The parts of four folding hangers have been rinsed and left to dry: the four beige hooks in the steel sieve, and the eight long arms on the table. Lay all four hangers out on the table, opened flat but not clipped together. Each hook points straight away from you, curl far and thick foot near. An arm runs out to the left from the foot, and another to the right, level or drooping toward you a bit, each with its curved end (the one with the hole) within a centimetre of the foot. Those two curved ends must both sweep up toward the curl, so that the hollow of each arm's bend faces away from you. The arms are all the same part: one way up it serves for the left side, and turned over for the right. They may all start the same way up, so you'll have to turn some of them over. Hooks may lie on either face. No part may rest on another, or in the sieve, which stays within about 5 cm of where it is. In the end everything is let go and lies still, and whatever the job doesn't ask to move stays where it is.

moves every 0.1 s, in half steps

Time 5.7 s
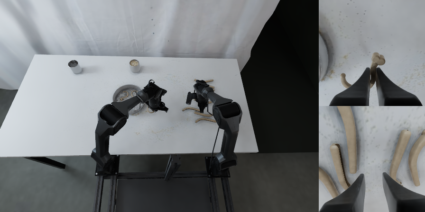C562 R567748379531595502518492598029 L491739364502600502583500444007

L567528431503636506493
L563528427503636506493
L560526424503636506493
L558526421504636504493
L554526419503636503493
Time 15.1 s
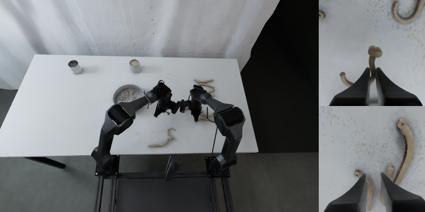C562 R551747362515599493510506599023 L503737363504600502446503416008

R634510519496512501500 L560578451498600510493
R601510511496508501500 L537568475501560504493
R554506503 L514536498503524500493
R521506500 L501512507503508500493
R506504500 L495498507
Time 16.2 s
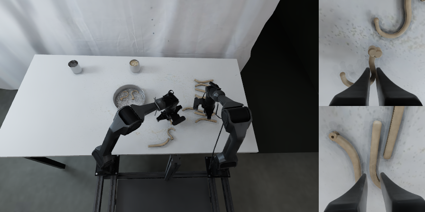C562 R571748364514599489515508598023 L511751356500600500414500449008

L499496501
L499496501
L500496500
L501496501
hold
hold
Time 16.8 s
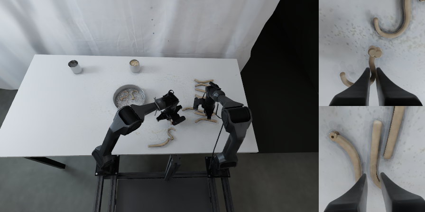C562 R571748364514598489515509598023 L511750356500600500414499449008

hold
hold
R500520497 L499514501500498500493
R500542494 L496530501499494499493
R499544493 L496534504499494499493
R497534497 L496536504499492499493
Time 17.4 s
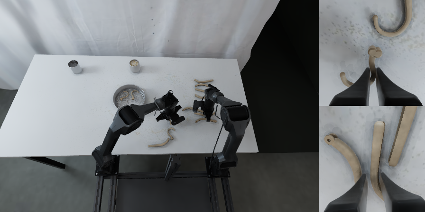C562 R571754363513598489515509598023 L510752357500600500415500448008

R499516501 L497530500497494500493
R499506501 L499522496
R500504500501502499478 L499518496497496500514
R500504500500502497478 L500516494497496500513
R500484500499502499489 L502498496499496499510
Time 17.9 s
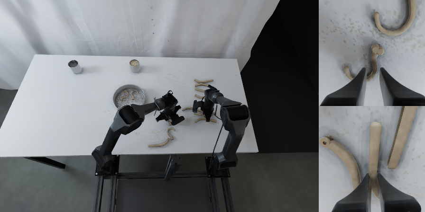C562 R571755364513599490516508598012 L510753357500600500415500447019

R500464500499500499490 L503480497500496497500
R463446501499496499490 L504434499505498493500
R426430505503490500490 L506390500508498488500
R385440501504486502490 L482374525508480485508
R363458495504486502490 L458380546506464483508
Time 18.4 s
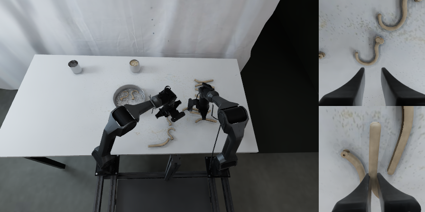C562 R560747364515598490509508599012 L509738359506600504418507443024

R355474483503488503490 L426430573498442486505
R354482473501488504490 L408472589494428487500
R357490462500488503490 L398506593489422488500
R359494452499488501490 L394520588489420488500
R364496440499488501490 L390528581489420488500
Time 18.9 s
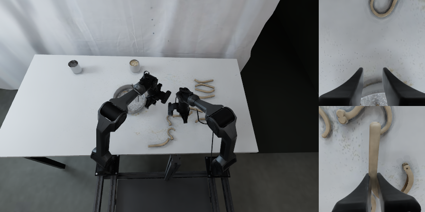C562 R534746359515599493499507600012 L491733376511599505452509413027

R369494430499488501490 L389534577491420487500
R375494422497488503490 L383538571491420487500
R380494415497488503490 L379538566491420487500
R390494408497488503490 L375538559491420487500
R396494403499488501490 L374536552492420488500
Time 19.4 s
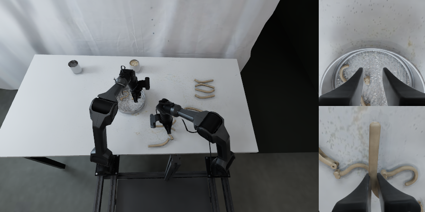C562 R507747341515599495486507599012 L462739393515599507512505401027

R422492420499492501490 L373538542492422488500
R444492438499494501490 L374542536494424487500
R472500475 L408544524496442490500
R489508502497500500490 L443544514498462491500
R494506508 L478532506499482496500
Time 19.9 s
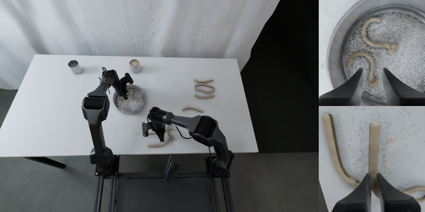C562 R499748333516599495482508598012 L441746398517598510551500414027

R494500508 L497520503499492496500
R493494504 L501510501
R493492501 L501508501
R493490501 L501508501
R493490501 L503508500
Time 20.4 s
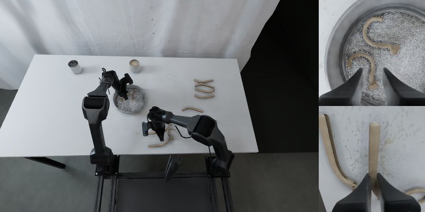C562 R499749334516599495482508598012 L441747398518598510553499415027

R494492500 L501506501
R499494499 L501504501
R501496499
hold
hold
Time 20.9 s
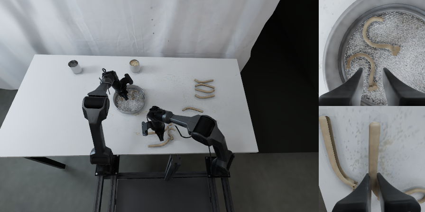C562 R498748334516599494482509598012 L441748398518598510554499416027

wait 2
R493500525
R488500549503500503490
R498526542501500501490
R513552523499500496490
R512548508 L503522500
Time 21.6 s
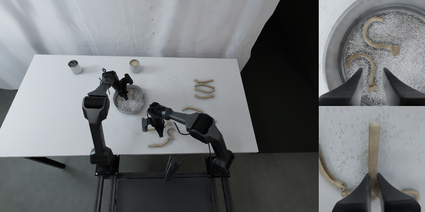C562 R498750339515599494483509598012 L441748398518598510554499416027

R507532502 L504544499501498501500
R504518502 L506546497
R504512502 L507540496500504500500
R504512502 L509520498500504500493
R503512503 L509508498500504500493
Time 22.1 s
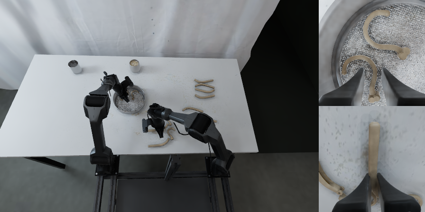C562 R498753339515599493483509598012 L441755399518598511556499417023

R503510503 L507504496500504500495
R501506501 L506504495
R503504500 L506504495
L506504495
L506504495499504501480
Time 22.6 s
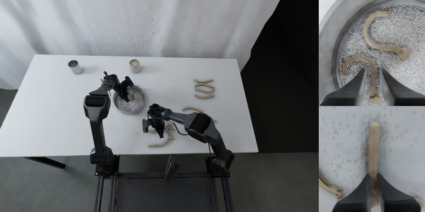C562 R498754340516599494483509598012 L441755399518598512555500417014

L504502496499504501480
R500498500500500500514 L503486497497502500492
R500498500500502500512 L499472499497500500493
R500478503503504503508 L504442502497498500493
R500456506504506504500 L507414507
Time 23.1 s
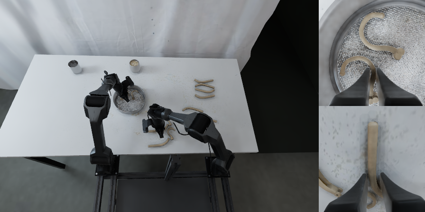C562 R498753340515599494483508598022 L442753398518598509554497416008

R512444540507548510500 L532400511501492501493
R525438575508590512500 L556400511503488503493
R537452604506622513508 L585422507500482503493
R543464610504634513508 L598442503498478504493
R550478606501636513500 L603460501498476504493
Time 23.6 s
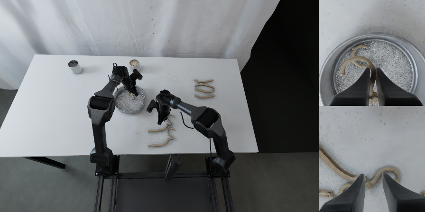C562 R504746355506600494538503593029 L455740399517598509560497420008

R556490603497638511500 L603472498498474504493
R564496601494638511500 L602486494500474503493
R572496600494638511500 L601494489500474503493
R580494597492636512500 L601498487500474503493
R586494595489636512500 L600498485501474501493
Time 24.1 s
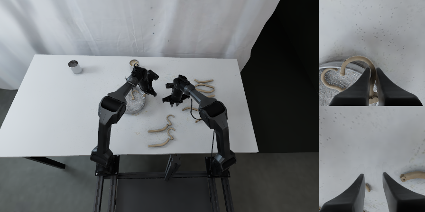C562 R521745380493599493599508512029 L481738395512599509572497430008

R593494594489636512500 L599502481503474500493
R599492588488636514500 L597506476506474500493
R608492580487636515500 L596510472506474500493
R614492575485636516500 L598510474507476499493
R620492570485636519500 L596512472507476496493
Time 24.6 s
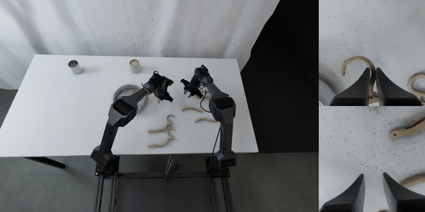C562 R545745398481598499565512425029 L502743386509599510581498441008

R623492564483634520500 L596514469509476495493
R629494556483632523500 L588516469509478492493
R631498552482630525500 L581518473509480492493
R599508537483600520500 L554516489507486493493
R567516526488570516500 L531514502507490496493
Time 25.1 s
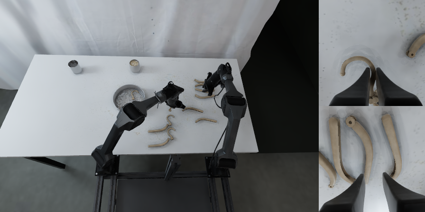C562 R572747409473596508484504401029 L517750377510599513587498450008

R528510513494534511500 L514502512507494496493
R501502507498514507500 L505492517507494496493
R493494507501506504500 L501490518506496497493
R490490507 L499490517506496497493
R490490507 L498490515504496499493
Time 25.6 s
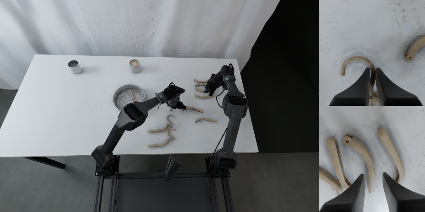C562 R574749409472596508475500403029 L518751377510598514587498451008

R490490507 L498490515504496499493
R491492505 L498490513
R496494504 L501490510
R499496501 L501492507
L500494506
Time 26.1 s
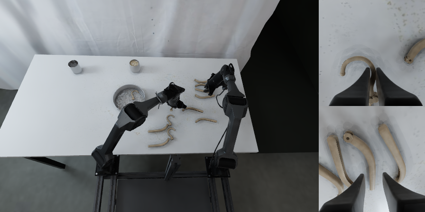C562 R574748409471595509473501404029 L519750378510598515588498452008

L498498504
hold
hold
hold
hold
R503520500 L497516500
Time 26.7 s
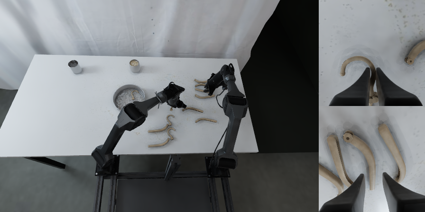C562 R574748410471595509473501404029 L519750379511598516588498452008

R504544499499504499500 L493532501
R503552494497502500500 L489540499
R502554490 L486544496498500504493
R501542489494498500493 L489532497
R500528492496498501493 L493520495
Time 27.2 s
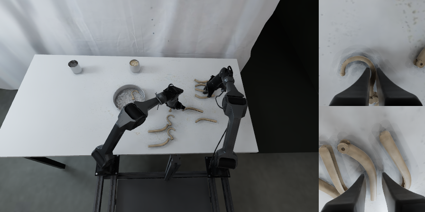C562 R574754409471595509472501404027 L517754379510598516588499453008

R500518492 L496512496
R500516492 L497510497
R500516492 L496510496
R502516493 L496510496
R500514494497498500477 L497508497499500501514
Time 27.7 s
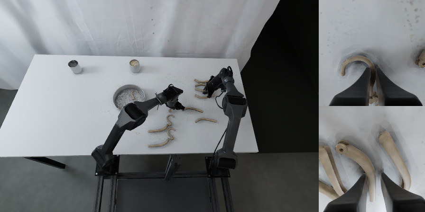C562 R574755409471595509472501404018 L517755379510598516588499453009

R500512494497500500477 L499506499499502501513
R496480498499500499489 L500486500500502500509
R490448504501500499489 L501466499
R437436495501496499489 L484430512499494499500
R383428487504490499490 L468394524500488497500
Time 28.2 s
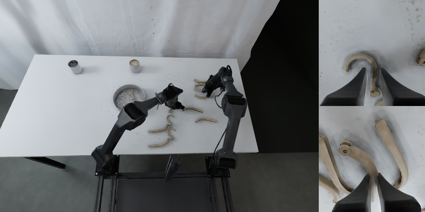C562 R569751409470595509473501404012 L515752380509598515589500454019

R340440472504484499490 L433394545502476496508
R325462459501480499490 L405412559500468494508
R331478448501482499490 L386444565500460494505
R337484442504484499490 L375468562497456494500
R345484430506484500490 L369480552497456494500
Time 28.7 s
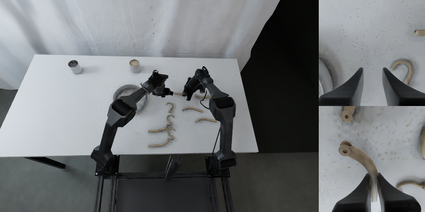C562 R533748397470595502488498401012 L494740393506598518597498477027

R348482422506484500490 L370482547499456493500
R354482411506484500490 L371480542500454492500
R356482401504484502490 L369480540503454492500
R367484391506484503490 L368484530503454492500
R375484383506484503490 L366490525505454490500
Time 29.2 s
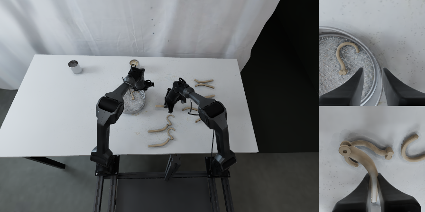C562 R506748378471596498501498400012 L468739400503598519600496506027

R404482403504488504490 L380518517505458490500
R429480427504490504490 L397542512505462493500
R466492466504496504490 L442550507503476494500
R492504491 L479546503504488496500
R501500504504502504490 L499530501
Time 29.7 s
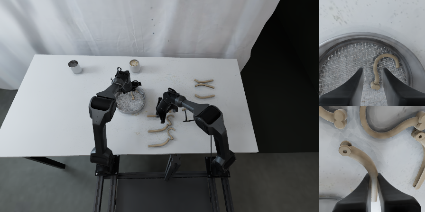C562 R493751362471596496508498400012 L448747402501598521595493529027

R498492507 L506516500
R497486508 L507504502
R498486510 L508500500
R498486510 L507500499
R498486510 L507500499
R498486507 L506500500
R498488507 L506500500
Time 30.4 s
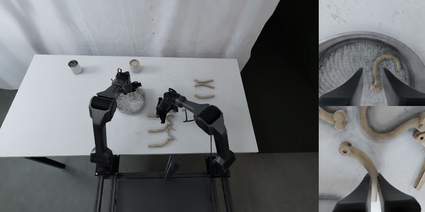C562 R494750362470595497508499400012 L448748402501598522595492530027

R497490506 L504500499
R498494504
R497496503
R499496501
R499496501
hold
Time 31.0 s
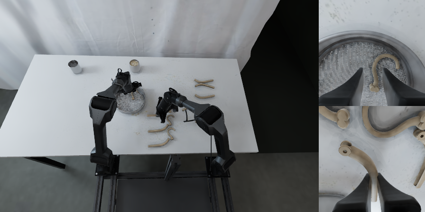C562 R493749363469595498508500400012 L448748402502598522595492530027

hold
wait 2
R504520504 L504522502500502500500
R508538506 L508544500500504500500
R508536506 L510548499
R510534499 L510542496497504500500
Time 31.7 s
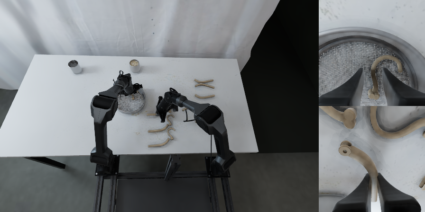C562 R493751365468595500508502400012 L449754402502598522595492529027

R509526492496500496490 L504522499500504500493
R508520490496500496490 L503510500500504500493
R508520490496500496490 L501506499
R506518492 L500506497
R503512494 L500506497
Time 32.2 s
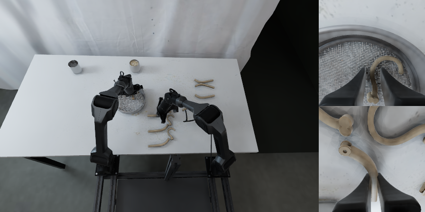C562 R494753364469595498507501400012 L450755403502597522596491528021

R503506497 L500506497
R501502499 L500506497499502501479
L500506497499502501479
L499478501499500501492
L496454504497498500493
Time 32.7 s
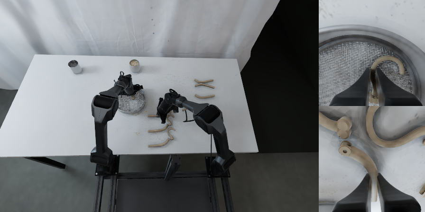C562 R494754364469595498507500400012 L450755402502598522596492527008

R500498500500500500514 L503408506500498500493
R499498499500500500512 L512366511
R497478500500500500508 L539342516511496498493
R499458501 L561338520516492497493
R539440508503500492500 L590356519517488492493
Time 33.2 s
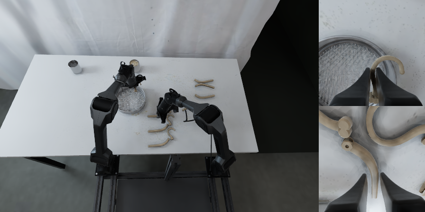C562 R495752364470595498507500400022 L458732406504597524595489528008

R580426514508498485500 L605374515519486491493
R625448516510496475508 L621410509516484491493
R655478516510496469508 L631442505513480491493
R667504505506494465500 L630500498505478493493
R667512497506492465500 L625540492499478496493
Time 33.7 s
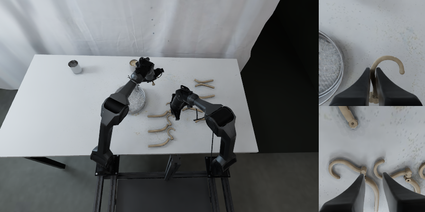C562 R517746366484599503509505400030 L483720407508594534592480534008

R665512488504488466500 L611574486496478501493
R662510483504486466500 L600588482494480503493
R657506474503484468500 L583594479494480505493
R653504469503484468500 L575596478494482505493
R620502472501486475500 L545576487497486506493
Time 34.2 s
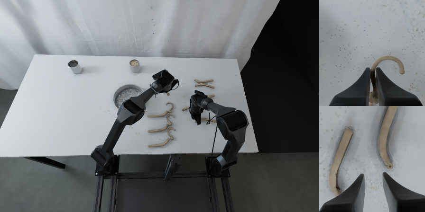C562 R550749361508600502518501402030 L506742402502596528588485545008

R589498479502488482500 L520558495497490506493
R547494492502492490500 L503522506501492504493
R524494500502496496500 L495496513504494502493
R510494505 L492482512506496500493
R506494503 L492478512506496500493
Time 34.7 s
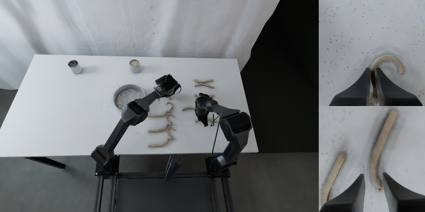C562 R560750358515599503522500403030 L509752400499597525587489548008

R506494503 L492478512506496500493
R506494503 L494478511504496499493
R506494503 L494480508
R504496502 L497484506
L497486506
